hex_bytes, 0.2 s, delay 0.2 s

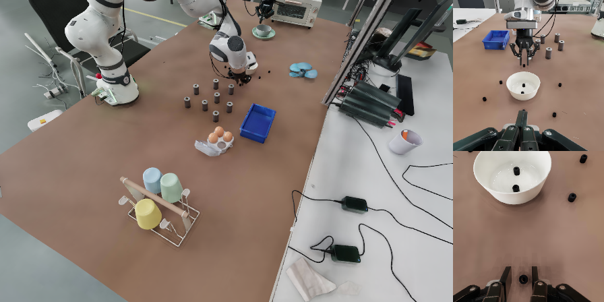R 127 747 1030, 19 87 46, 92 1 -40, 29. L 254 568 1425, -32 50 -81, -93 0 37, 0. Camera 769, 5 82 58, 100 -6 0

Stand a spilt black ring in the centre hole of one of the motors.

7FD8067FD800800800AB6800800800800800800FEA
